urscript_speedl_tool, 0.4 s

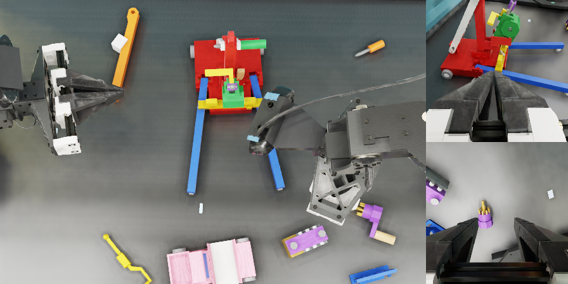R 170 660 143, 15 99 4, 41 -10 91, 38. L -147 651 259, 97 16 20, 20 -2 -98, 0. Camera 780, -1 96 27, 100 1 0

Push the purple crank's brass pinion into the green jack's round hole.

speedl(in_tool([-0.077, 0.028, 0.069, 0.64, -0.15, -0.13]), a=5) # right
rq_move(85) # right
speedl(in_tool([0.000, 0.000, 0.000, 0.00, 0.00, 0.00]), a=5) # left
rq_move(255) # left
